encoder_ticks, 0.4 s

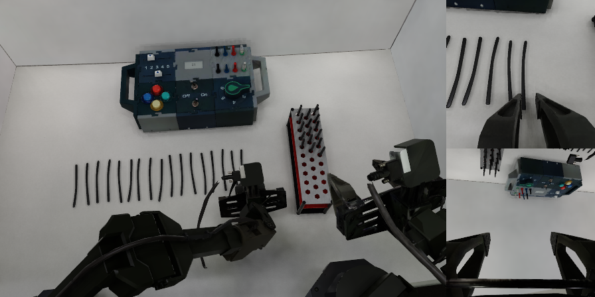R joints 31 -72 46 -17 63 20, 168 -247 386, 79 22 -57, -23 97 6, 71. L joints -70 43 9 -108 -49 50, 295 -112 33, 74 2 -67, 3 -100 1, 15. Camera -31 -39 931, 43 -2 -90, -9 -100 -2
2403,1225,2577,1859,2766,2281,71,1249,2537,2152,817,1495,2612,15

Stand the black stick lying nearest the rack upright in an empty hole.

2403,1225,2577,1859,2766,2281,71,1253,2551,2148,818,1495,2609,15
